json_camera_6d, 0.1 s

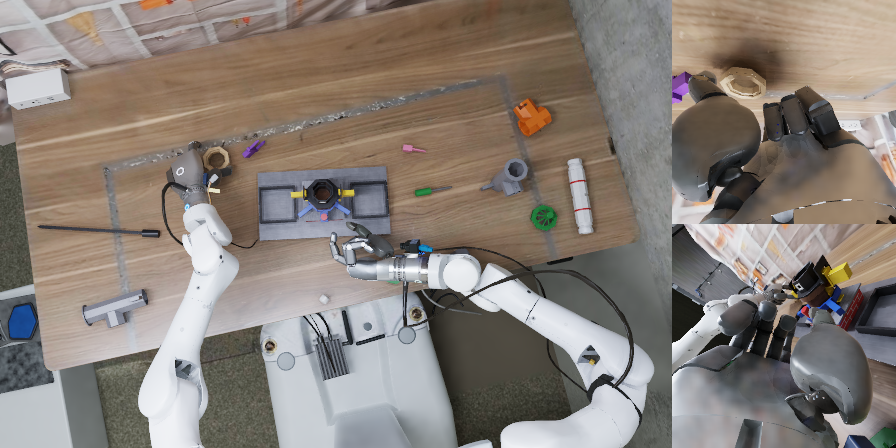R 14 15 1287, -57 -79 21, 82 -57 8, 29, tips -49 -140 239, -46 -178 238, -11 -127 172, 11 -127 167, 23 -134 139. L -302 -150 1403, 14 -6 99, -81 -58 9, 81, tips -85 119 218, -86 218 218, -32 148 127, -13 151 125, 2 166 111. Camera 1384, 0 -16 -99
{"right": {"position": [0.014, 0.015, 1.287], "rotation": [-0.055, -0.223, -0.973, 0.820, -0.566, 0.083], "gripper": 0.029, "thumb": [-0.049, -0.140, 0.239], "index": [-0.046, -0.178, 0.238], "middle": [-0.011, -0.127, 0.172], "ring": [0.011, -0.127, 0.167], "little": [0.023, -0.134, 0.139]}, "left": {"position": [-0.302, -0.150, 1.403], "rotation": [-0.567, 0.814, 0.129, -0.811, -0.579, 0.087], "gripper": 0.081, "thumb": [-0.085, 0.119, 0.218], "index": [-0.086, 0.218, 0.218], "middle": [-0.032, 0.148, 0.127], "ring": [-0.013, 0.151, 0.125], "little": [0.002, 0.166, 0.111]}}

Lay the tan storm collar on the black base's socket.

{"right": {"position": [0.014, 0.015, 1.287], "rotation": [-0.055, -0.223, -0.973, 0.819, -0.567, 0.083], "gripper": 0.031, "thumb": [-0.049, -0.140, 0.239], "index": [-0.046, -0.177, 0.238], "middle": [-0.011, -0.127, 0.172], "ring": [0.011, -0.127, 0.167], "little": [0.023, -0.134, 0.139]}, "left": {"position": [-0.301, -0.149, 1.410], "rotation": [-0.566, 0.815, 0.127, -0.811, -0.577, 0.091], "gripper": 0.082, "thumb": [-0.085, 0.120, 0.218], "index": [-0.086, 0.218, 0.218], "middle": [-0.032, 0.148, 0.127], "ring": [-0.013, 0.151, 0.125], "little": [0.002, 0.166, 0.111]}}
